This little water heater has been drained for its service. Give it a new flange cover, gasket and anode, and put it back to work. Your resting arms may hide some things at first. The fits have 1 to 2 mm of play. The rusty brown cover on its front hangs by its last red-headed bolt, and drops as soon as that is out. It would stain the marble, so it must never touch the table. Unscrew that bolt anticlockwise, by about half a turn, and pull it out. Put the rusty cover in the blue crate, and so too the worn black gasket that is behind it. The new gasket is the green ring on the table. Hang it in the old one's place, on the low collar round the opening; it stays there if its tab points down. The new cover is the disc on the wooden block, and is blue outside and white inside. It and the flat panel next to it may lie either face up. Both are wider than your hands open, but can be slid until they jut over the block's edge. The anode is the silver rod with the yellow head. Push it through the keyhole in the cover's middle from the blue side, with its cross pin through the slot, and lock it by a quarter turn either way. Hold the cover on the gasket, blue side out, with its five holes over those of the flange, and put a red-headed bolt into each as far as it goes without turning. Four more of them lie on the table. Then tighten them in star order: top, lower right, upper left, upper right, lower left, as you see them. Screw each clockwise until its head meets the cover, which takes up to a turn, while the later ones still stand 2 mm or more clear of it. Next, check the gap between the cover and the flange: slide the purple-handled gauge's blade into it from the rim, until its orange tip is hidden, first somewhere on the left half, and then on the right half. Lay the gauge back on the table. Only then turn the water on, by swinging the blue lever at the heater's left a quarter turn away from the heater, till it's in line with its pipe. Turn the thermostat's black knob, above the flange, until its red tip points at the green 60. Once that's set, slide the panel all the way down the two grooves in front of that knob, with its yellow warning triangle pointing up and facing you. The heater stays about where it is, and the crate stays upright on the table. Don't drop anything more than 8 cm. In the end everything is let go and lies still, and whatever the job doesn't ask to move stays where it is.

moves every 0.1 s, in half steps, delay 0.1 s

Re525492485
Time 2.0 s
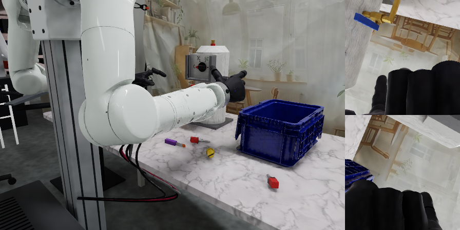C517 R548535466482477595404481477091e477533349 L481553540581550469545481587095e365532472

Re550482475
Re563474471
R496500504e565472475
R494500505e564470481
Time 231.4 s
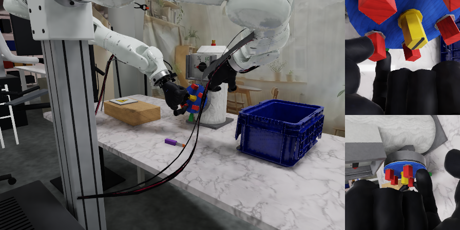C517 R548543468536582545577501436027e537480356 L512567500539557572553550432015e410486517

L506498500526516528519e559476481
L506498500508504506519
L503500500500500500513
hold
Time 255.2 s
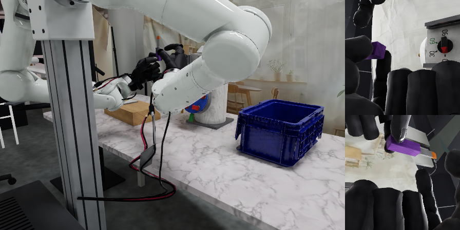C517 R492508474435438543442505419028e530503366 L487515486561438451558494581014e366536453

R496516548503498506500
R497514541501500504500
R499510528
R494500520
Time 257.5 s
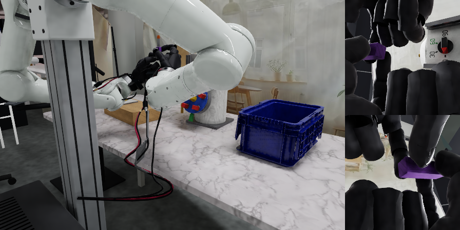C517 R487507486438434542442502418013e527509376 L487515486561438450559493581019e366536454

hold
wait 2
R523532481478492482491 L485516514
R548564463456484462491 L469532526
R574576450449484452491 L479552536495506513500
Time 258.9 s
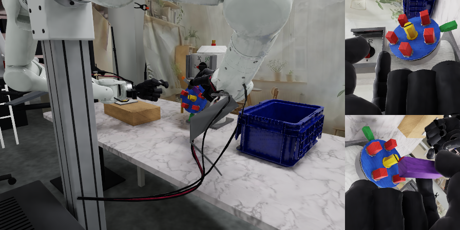C517 R520542470412528538457484411013e536482355 L492547504574462445567549555020e361529475

R606576538452514463491e511506547 L508506517500504506500
R598568543456516467491
R591562541457514469491
R568542541474508481491
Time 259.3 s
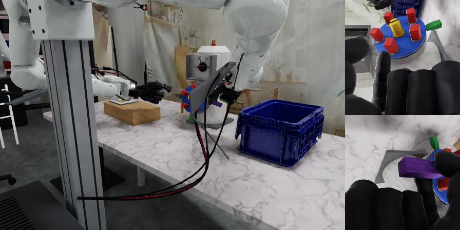C517 R540558476426560530443468424013e538483364 L494550507574466443565555552020e363528480

R550524541490502493491
R529514522
R514504506
hold
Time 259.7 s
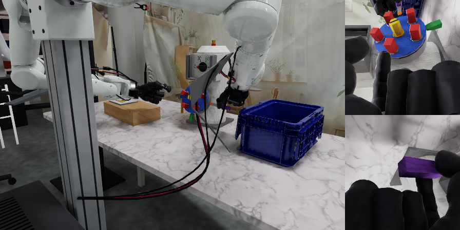C517 R549563482431567527439465428013e539484374 L494550507574466442565555551020e363528480

hold
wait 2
R497498506499502499491
R494496511497502497491
R491496514
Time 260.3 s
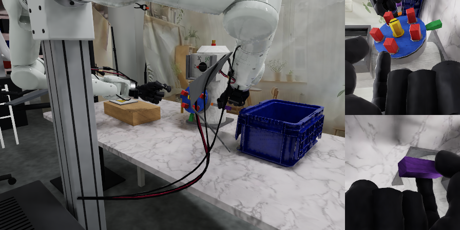C517 R549563482431568527438465430013e539484374 L494550507574466442565555551020e363528480

R491496514500500497491
R492498512497502497491
R491496511
R487496512
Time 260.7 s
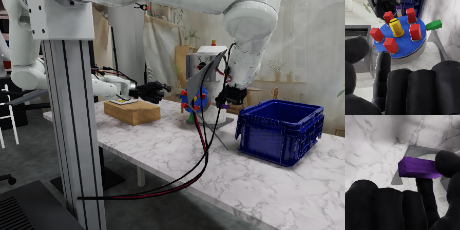C517 R548563485433569526437465431013e539484376 L494550507574466442565555551020e363528480

R488498511
R488498511
R488498511
R487496512
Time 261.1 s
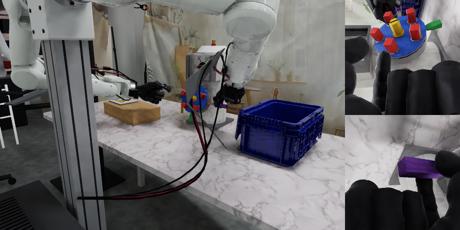C517 R546563486433569526437465431013e539484377 L494550507574466442565555551020e363528480

R500500500
R500500500500500500492
hold
hold
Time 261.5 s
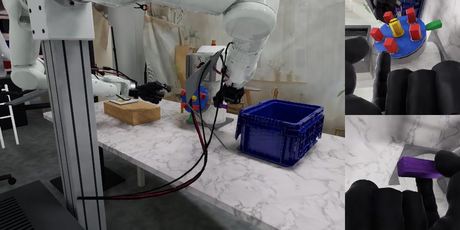C517 R546563486433570526437465431013e539484377 L494550507574466442565555551020e363528480

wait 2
R503500497
R507498493
R512498489
R513500488501498501492
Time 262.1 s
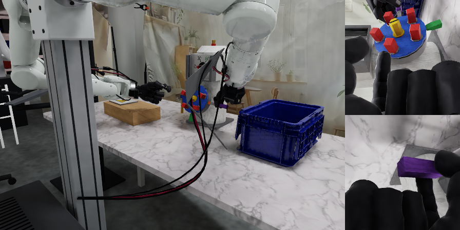C517 R547563485433569526436465431013e539484376 L494550507574466442565555551020e363528480

R512500489
R512502492
R504504496
hold
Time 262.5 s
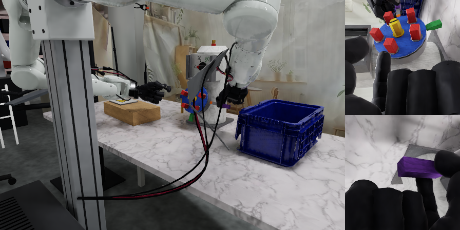C517 R548562484432569526437465430013e539484375 L494550507574466442565555551020e363528480

hold
hold
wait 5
R496500504499502496492
R491498508497506494492
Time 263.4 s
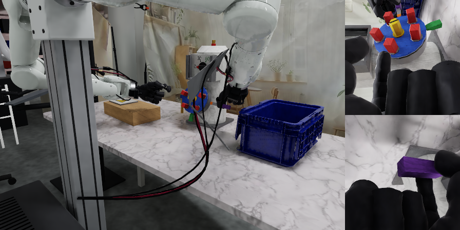C517 R549563484433569526437465431013e539484375 L494550507574466442565555551020e363528480

R487496509
R488494511
R491494511
R491494511
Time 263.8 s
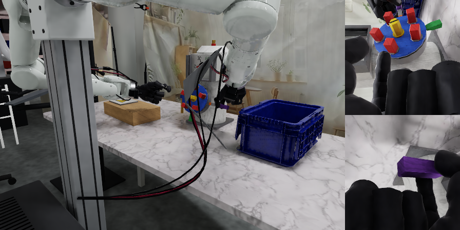C517 R547563485435571527435465433013e539484376 L494550507574466442565555551020e363528480

R491494511
R490494512
R491494511
R490492512
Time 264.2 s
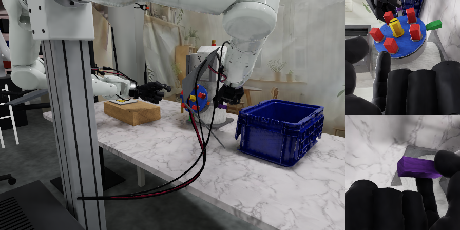C517 R546563486435571527434465433013e539484377 L494550507574466442565555551020e363528480

R500500500500500500492
hold
hold
hold
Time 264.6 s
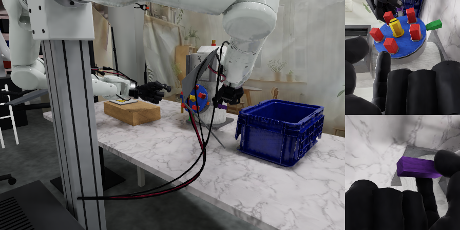C517 R545563486435571527434465433012e539484377 L494550507574466442565555551020e363528480

hold
R506498497
R510496493
R514496492
R514494492
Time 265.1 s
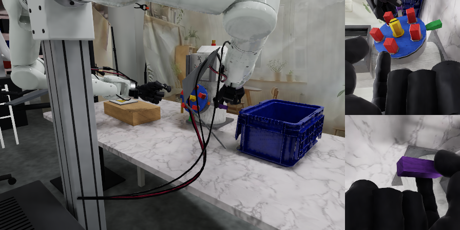C517 R547563485435571527434465433012e539484376 L494550507574466442565555551020e363528480

R513494493
R510496496
R504498499
hold
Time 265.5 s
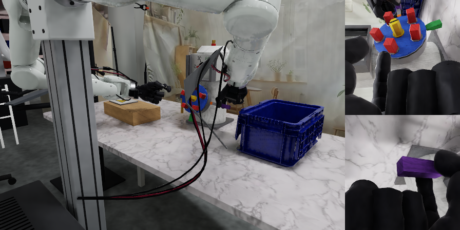C517 R549563484435571527434465433012e539483375 L494550507574466442565555551020e363528480

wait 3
R496498504499502499492
R490498507497504497492
R490498507
R487498509
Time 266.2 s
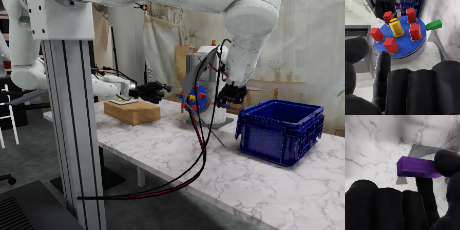C517 R548562484437572527432465435012e539483375 L494550507574466442565555551020e363528480

R490500510
R488498508
R488498508
R488498511
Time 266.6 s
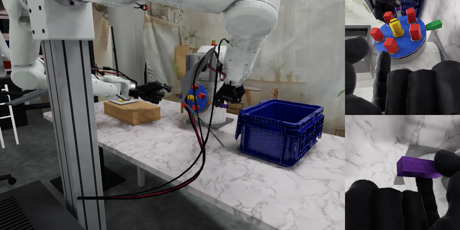C517 R547562486437573527432465435012e539483376 L494550507574466442565555551021e363528480

R490498510
R488498511
R500500500
R500500500500500500492
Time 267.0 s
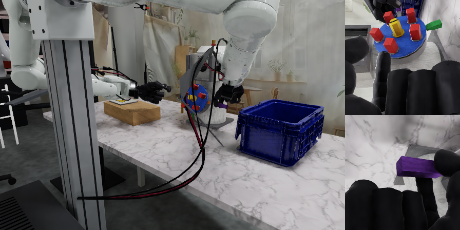C517 R546563486437573527432465435012e539484377 L494550507574466442565555551021e363528480

hold
hold
hold
hold
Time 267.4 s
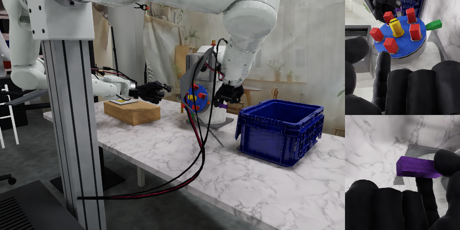C517 R546563486437573527432465435012e539483377 L494550507574466442565555551021e363528480

R503500497
R507500493
R512500489
R513502488
R513502488
R507502493
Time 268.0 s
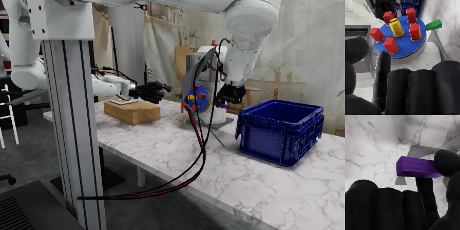C517 R548563484437573527432465435012e539483376 L494550507574466442565555551021e363528480

R503502497
R501500499
hold
R497500503500502497492
R493500507500504497492
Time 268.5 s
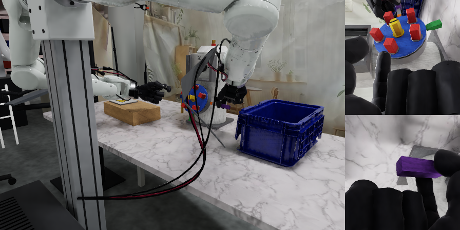C517 R548563484437573527432465436012e539483375 L494550507574466442565555551021e363528480

R488498511
R485498511
R485498511
R488498511
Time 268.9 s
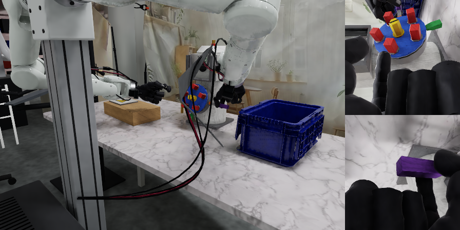C517 R547563485439574528430466437012e539483376 L494550507574466442565555551021e363528480

R487498512
R487498512
R500500500
R500500500500500500493
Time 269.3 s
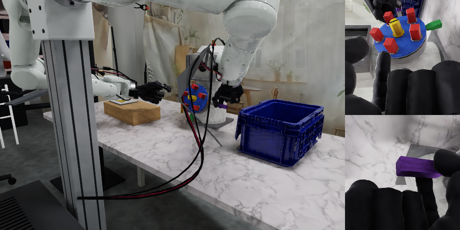C517 R546563486439574528430466437012e539484377 L494550507574466442565555551021e363528480

hold
hold
hold
hold
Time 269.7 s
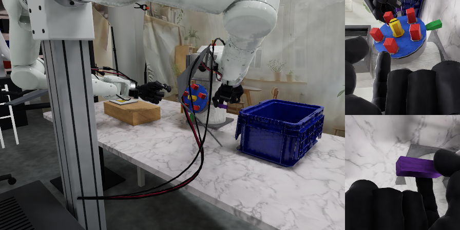C517 R546563486439574528430466437012e539483377 L494550507574466442565555551021e363528480

R503500497
R507500493
R512500489
R515500486
R513500488
R509500492
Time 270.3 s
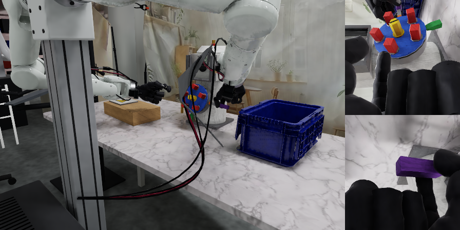C517 R548563484439574528430466437012e539483375 L494550507574466442565555551021e363528480

R506500497
hold
hold
hold
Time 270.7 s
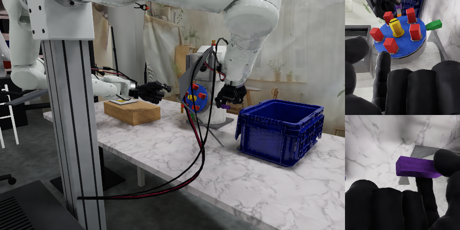C517 R548563484439574528430466437012e539483375 L494550507574466442565555551021e363528480

hold
R496498504499502499493
R491498508496504498493
R488498508
R488498508
R488498508500502500493
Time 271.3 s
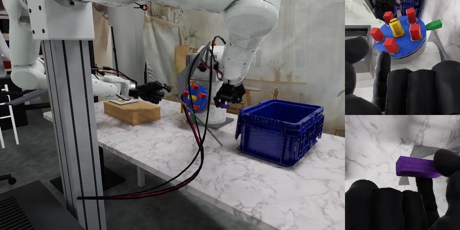C517 R547563485440575528429465439012e539483376 L494550507574466442565555551021e363528480

R488498508
R487498509
R490498510
R490498510
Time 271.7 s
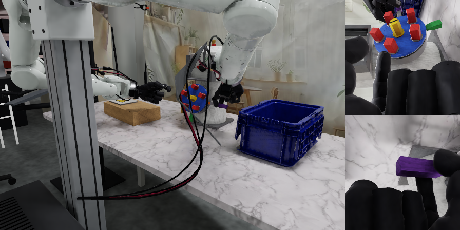C517 R546563486440575528428465440012e539483377 L494550507574466442565555551021e363528480

R500500500
hold
hold
hold
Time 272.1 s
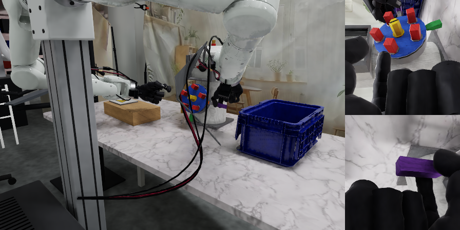C517 R546563486440575528428465439012e539483377 L494550507574466442565555551021e363528480

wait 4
R504500496499502499493
R510500493
R510500490
R510500490
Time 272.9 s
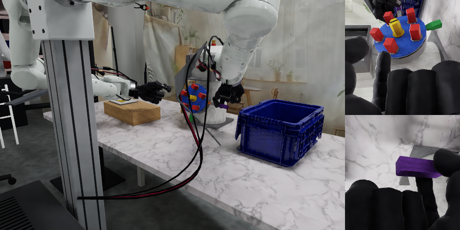C517 R547563485441575529427466440012e539483376 L494550507574466442565555551021e363528480

R513500491
R507500493
hold
hold
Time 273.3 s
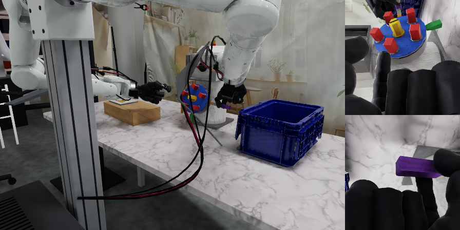C517 R549563484441575529427466441012e539483375 L494550507574466442565555551021e363528480

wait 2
R494500505
R490500510
R490500510
R491500508501500499493
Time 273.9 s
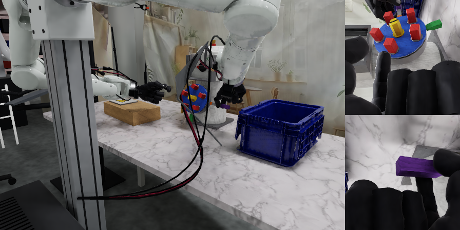C517 R548563485441576528427466440012e539483376 L494550507574466442565555551021e363528480

R490498510
R490500510
R487500509
R490500510
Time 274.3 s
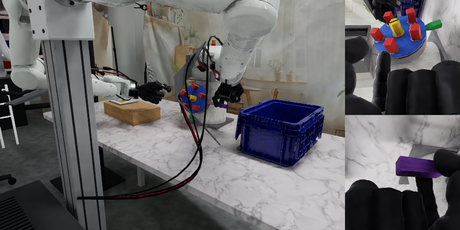C517 R546563486442576529427466440012e539483377 L494550507574466442565555551021e363528480

R490500510
R485498511
R500500500500500500493
hold
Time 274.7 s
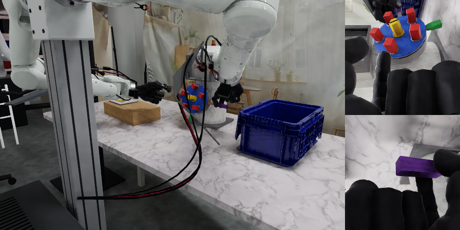C517 R546563487443577529426467441012e539483377 L494550507574466442565555551021e363528480

hold
hold
hold
R503500497
R507500493
